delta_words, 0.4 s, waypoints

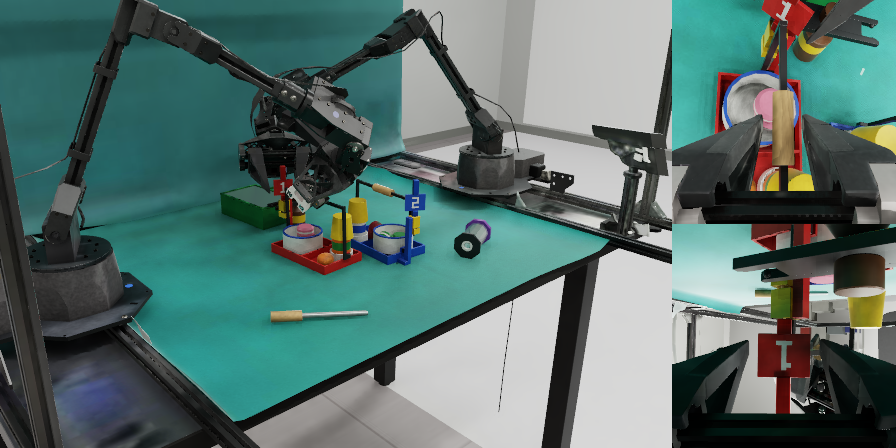R -100 349 1150, 17 55 -82, 98 1 22, 49. L -38 347 1072, -35 67 66, 69 -30 67, 26. Camera 463, 0 35 94, 100 0 0

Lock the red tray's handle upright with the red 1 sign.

R left 10 up 39 away 23 tipleft 2 open 1 L right 18 up 43 near 24 tipaway 1 tipright 2 close 1
